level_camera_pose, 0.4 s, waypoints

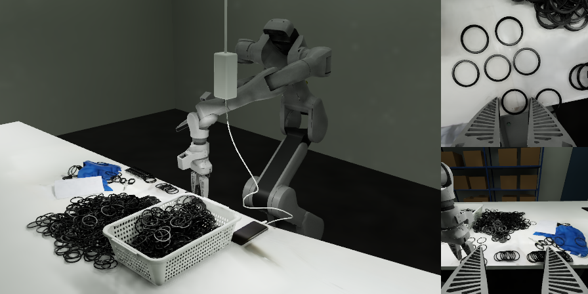R -150 662 2018, -62 38 -69, -74 2 67, 119. L -87 861 1757, -1 100 0, -59 0 81, 60. Camera 879, 0 34 94, 100 0 0
R462666754438538431426502567119 L478715689499600500441500581060

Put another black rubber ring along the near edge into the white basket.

L478716690500600499442500581058
